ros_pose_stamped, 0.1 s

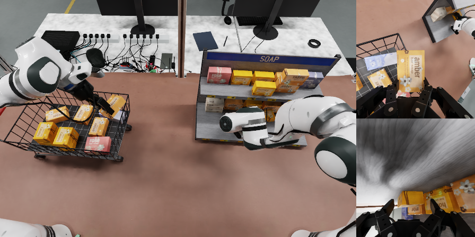R 604 -413 79, 49 -64 -59, 83 55 8, 89. L 471 314 314, -5 -43 -90, -49 -77 40, 58. Camera -6 10 1011, 54 1 -84, 2 -100 0
right_pose: {position: {x: 0.6038, y: -0.4130, z: 0.0787}, orientation: {x: 0.437, y: 0.776, z: -0.181, w: 0.417}}
right_gripper: {position: 0.0889}
left_pose: {position: {x: 0.4706, y: 0.3138, z: 0.3137}, orientation: {x: 0.941, y: -0.254, z: 0.032, w: 0.219}}
left_gripper: {position: 0.0580}

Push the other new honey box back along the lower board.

right_pose: {position: {x: 0.6133, y: -0.4277, z: 0.0640}, orientation: {x: 0.449, y: 0.774, z: -0.192, w: 0.403}}
right_gripper: {position: 0.0892}
left_pose: {position: {x: 0.4705, y: 0.3138, z: 0.3137}, orientation: {x: 0.941, y: -0.255, z: 0.032, w: 0.219}}
left_gripper: {position: 0.0179}
